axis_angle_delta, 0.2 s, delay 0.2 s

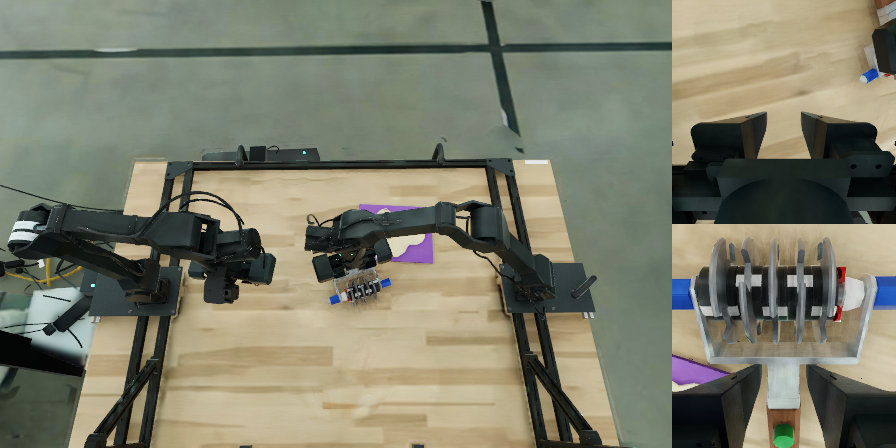R 56 -29 33, 0 -1 -100, -30 95 -1, 36. L 2 208 152, 0 -26 -97, -16 -95 26, 33. Camera -291 4 1042, 43 1 -91, -1 -100 -1

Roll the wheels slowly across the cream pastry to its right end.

right position: 0.0 0.0 -0.4; gripper: 0.0
left position: 0.0 0.0 0.0; gripper: 3.3
